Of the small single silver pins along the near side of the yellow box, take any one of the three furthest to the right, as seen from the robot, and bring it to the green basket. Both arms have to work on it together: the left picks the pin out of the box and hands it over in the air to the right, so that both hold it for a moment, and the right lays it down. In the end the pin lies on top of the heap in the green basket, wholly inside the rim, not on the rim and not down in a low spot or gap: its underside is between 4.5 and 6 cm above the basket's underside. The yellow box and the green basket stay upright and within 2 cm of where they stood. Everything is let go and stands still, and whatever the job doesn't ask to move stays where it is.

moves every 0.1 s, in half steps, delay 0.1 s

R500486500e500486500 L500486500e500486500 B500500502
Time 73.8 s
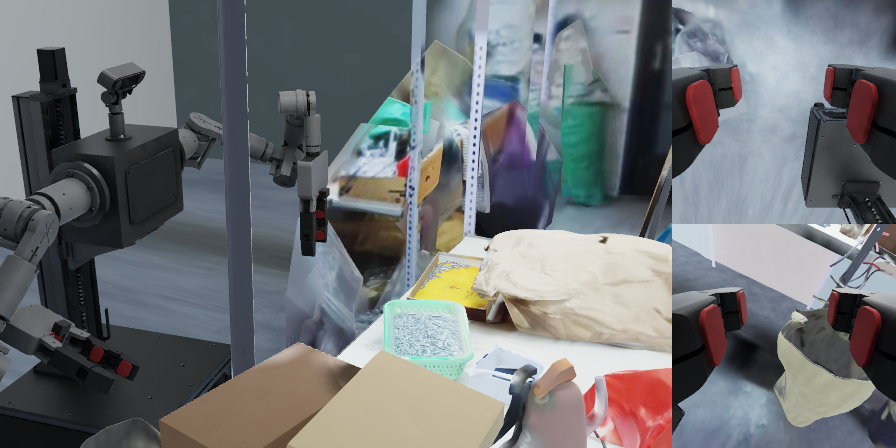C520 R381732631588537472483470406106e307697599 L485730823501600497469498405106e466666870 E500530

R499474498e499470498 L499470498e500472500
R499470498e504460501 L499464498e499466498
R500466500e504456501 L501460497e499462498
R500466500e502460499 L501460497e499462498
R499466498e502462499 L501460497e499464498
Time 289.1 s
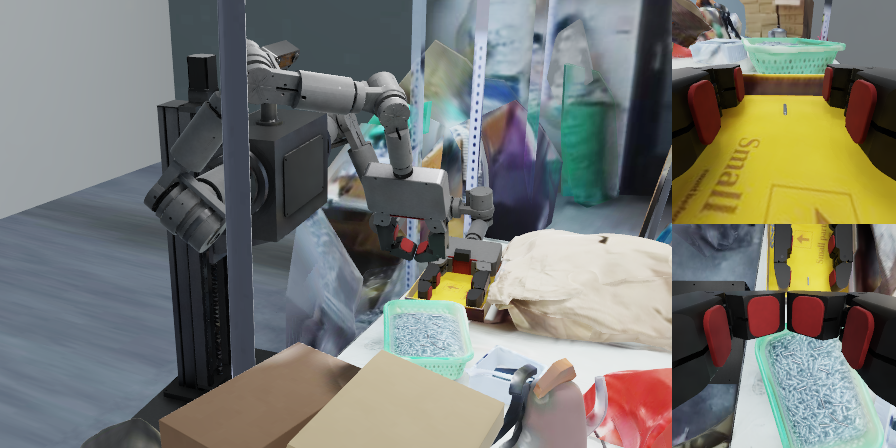C520 R549681677518587545593500464001e464566616 L571714693465513407407504535106e544697815 E500530

L502500512
L504500509
L503500507
L501498508502500499500
L503498507
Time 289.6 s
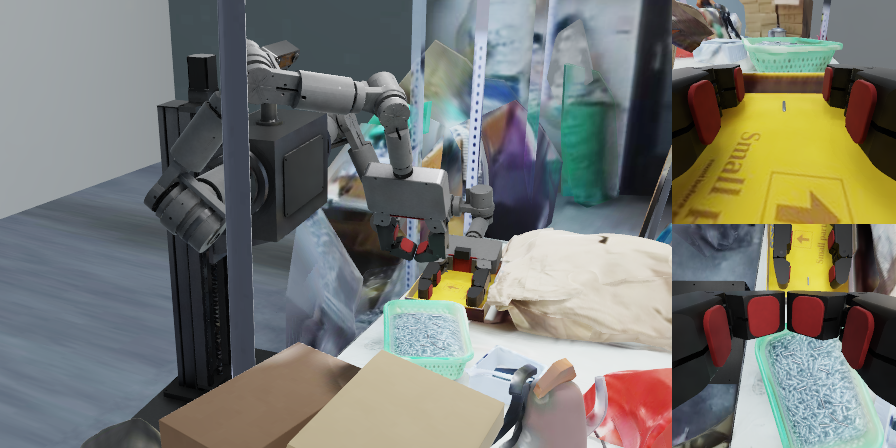C520 R549681677518587545593500463001e464566616 L572715696465514407407504535106e544696816 E500530

L502500506
L501500504
L502500506
L502502506
L501502504
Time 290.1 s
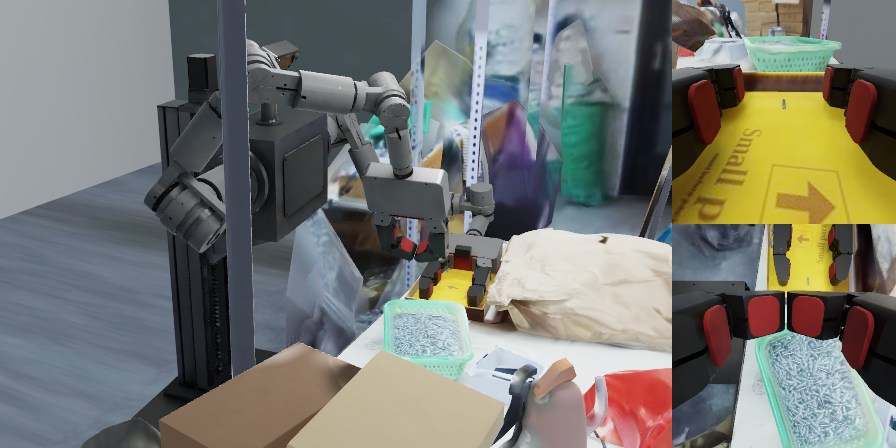C520 R549681677518587545593500463001e464566616 L572715697465515407407505536106e544696817 E500530

L500502504
L500500506
L502500506
L501500504
L501502504
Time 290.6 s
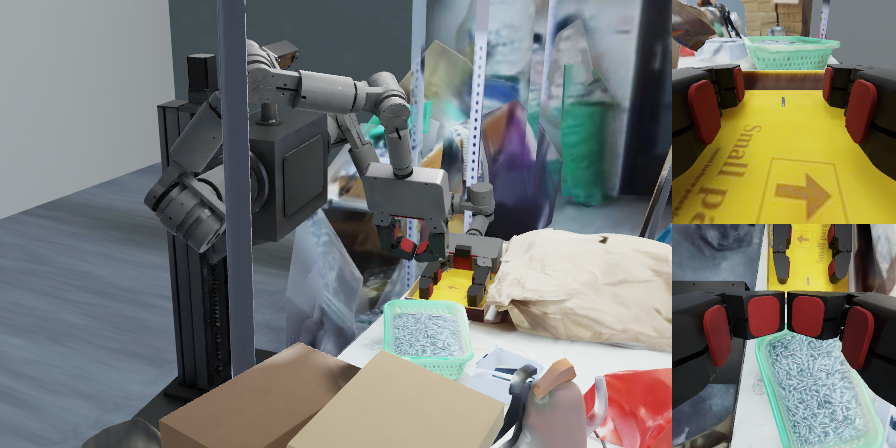C520 R549681677518587545593500463001e464566616 L572715698465515407407505536106e545696818 E500530

hold
L501502502
L501502502
hold
hold
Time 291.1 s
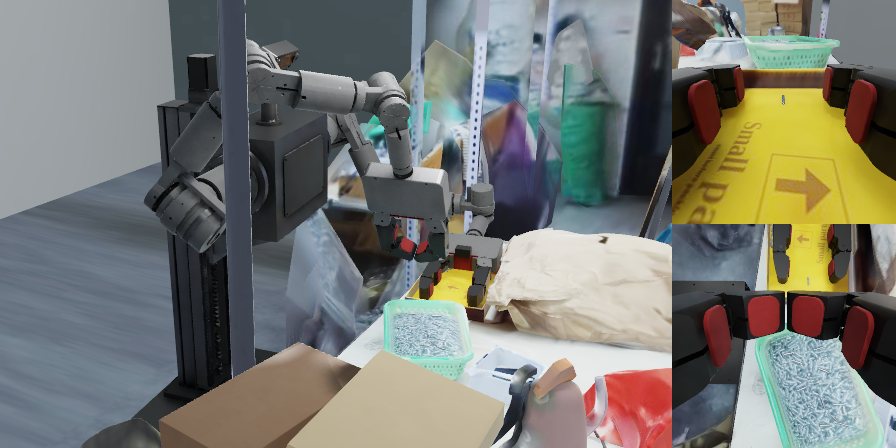C520 R549681677518587545593500463001e464566616 L573715699465515407407505536106e545696818 E500530

hold
hold
L501500502
L501500504
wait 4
L500502500500500500460
L500506500500500500460
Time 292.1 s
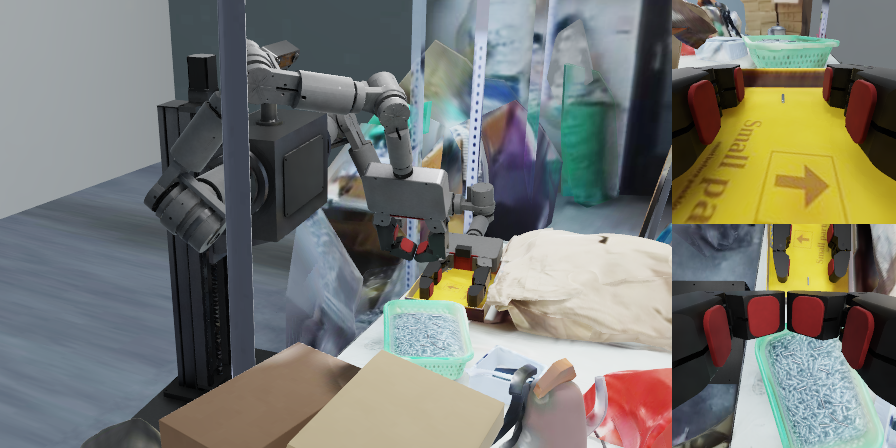C520 R549681677518587545593500463001e464566616 L573715699465515407407505536048e545695818 E500530

L500508500500500500460
L500508500500500500460
L500506500500500500496
L500504500500500500476
hold
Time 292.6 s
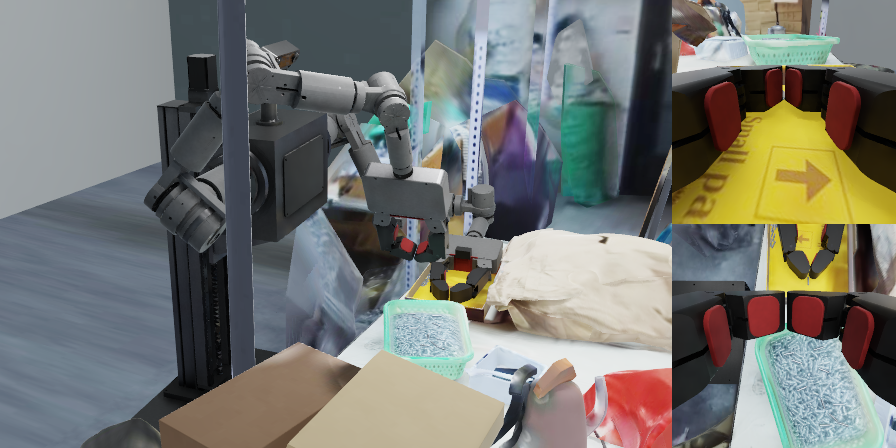C520 R549681677518587545593500464001e464566616 L573717699465514407407506536002e545695818 E500530

L500504500
hold
hold
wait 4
L500494500
L500488500
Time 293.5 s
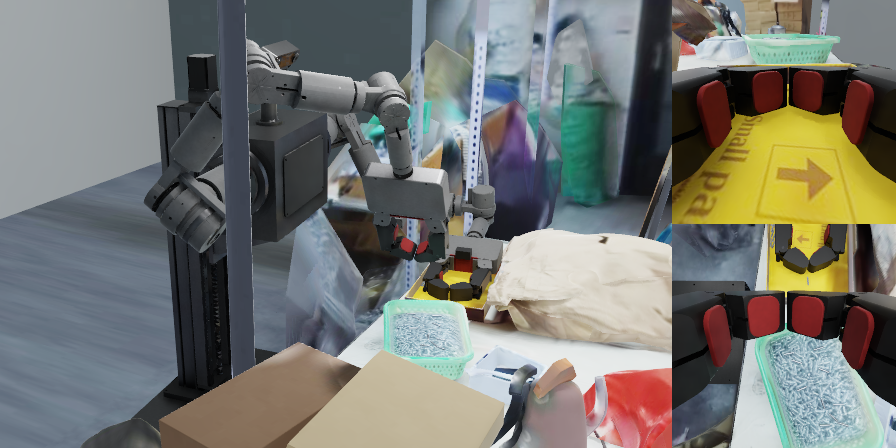C520 R549681677518587545593500464001e464566616 L573717699465514407407505536001e545695818 E500530

L500488500
L500490500
L500488500
L500486500
L500492500
